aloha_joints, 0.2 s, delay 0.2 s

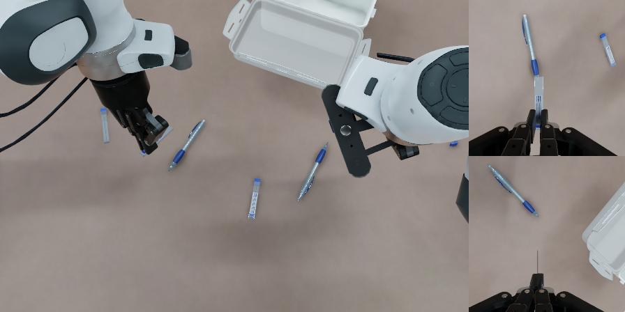R joints 33 -9 12 -151 -42 149 -29, 371 -245 158, 43 -12 -89, 86 34 37, 1. L joints -4 18 -41 -128 -5 137 1, 349 132 109, -23 -14 -96, -62 -74 26, 10. Camera 0 -3 799, 43 -1 -90, 0 -100 1
[-0.065, 0.316, -0.707, -2.229, -0.093, 2.391, 0.025, 0.11, 0.568, -0.148, 0.207, -2.635, -0.733, 2.609, -0.501, 0.01]

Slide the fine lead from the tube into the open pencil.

[-0.182, 0.275, -0.556, -2.305, 0.175, 2.522, -0.312, 0.09, 0.568, -0.148, 0.207, -2.634, -0.733, 2.609, -0.501, 0.00]
